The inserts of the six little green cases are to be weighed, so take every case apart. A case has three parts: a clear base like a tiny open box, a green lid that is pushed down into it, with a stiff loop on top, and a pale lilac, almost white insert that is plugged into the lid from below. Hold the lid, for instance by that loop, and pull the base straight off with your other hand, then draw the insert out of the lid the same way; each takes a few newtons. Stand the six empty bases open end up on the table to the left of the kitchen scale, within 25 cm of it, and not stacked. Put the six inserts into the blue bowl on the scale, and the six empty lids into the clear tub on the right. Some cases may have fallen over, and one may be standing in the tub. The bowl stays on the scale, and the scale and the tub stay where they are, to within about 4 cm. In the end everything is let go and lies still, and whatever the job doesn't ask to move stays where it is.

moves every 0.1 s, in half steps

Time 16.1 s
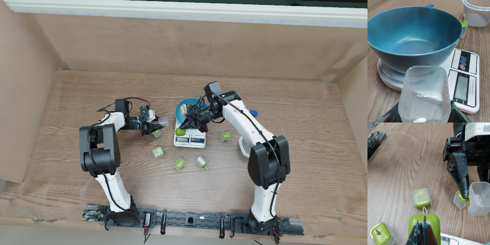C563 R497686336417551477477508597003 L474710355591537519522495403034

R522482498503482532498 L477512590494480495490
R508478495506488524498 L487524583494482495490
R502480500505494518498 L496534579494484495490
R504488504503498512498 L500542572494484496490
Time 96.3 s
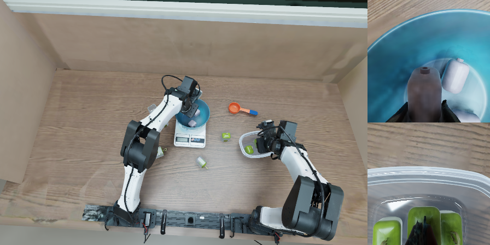C563 R585716334489587549598501520004 L505714372520593531584499446022

R500498500500500500515 L500498500500500498515
R500498502500500500511 L500498500500500500513
hold
hold
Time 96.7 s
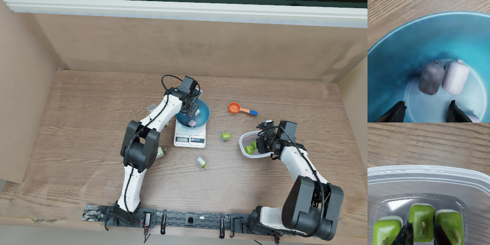C563 R585716334489587549598501520016 L505714373521593531584499446035

R500496502
R505468510506500500500 L500468502504500498500
R509438517514500499500 L502440506508500495500
R496410522518490499500 L500418502510500495500
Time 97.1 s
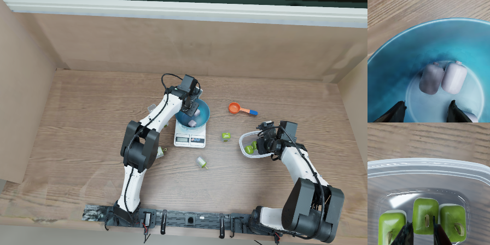C563 R584714332488587547598502520016 L505711373521593532584500446035

R480392530522482500500 L496406496510502495500
R456404526520470504500 L485400491508504497500
R436420521519460509500 L475404488506506500500
R419448519515452511500 L470420478504512504500
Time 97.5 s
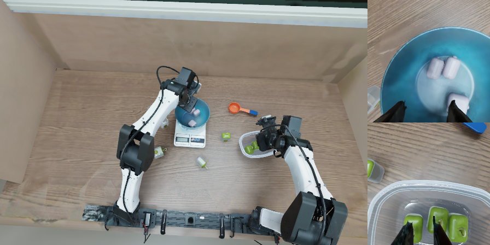C563 R578703333479584550594504533016 L502699372521592533585500447035

R415462519513450513500 L467432469501518508500
R413468519513448515500 L466446457497524512500
R413470521513448515500 L464454453495528514500
R413470519513448515505 L459474443491530517506
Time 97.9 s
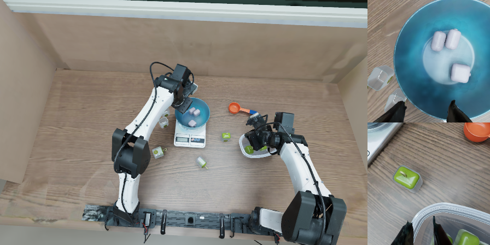C563 R565700334461580545583509555017 L496693365516595525580502440036

R413468517513448515505 L457492437489532519506
R413464519515448517505 L456510431486532519508
R413464519517448517500 L456528425482532522505
R413464517517450517505 L456534429482530522507
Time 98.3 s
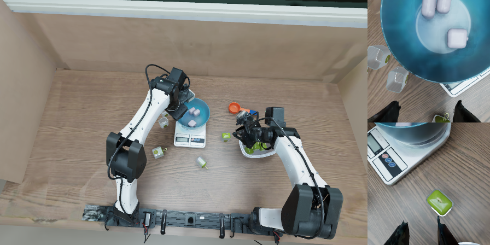C563 R552697335445575536565512575023 L490694355511598515571503430046

R413464515515450517500 L456534431484530521505
R415464515515450517500 L456530433486530521508
R415466515517448517500 L454528433488530521506
R415466513517448517505 L458528431488532521508
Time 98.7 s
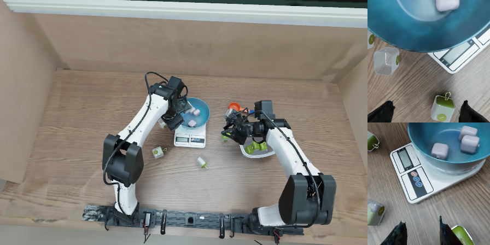C563 R539694336432569523544513589027 L484699346504600507562503421056

R415466513518448519505 L464528427486534521505
R415466515518450519506 L464530429484532521507
R415468515518452519500 L464530429484532521506
R419470513516454519500 L464532431486530521508
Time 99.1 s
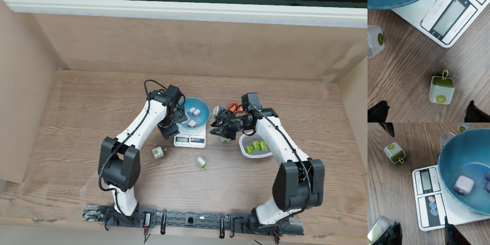C563 R526691337423564508519511598033 L478703338495600500552502415065

R427472512515458517500 L469528436486526519506
R441476513513466515500 L476522448489524515500
R453480512513472513500 L481526459489518513500
R461482511511476511500 L483528467491514513500
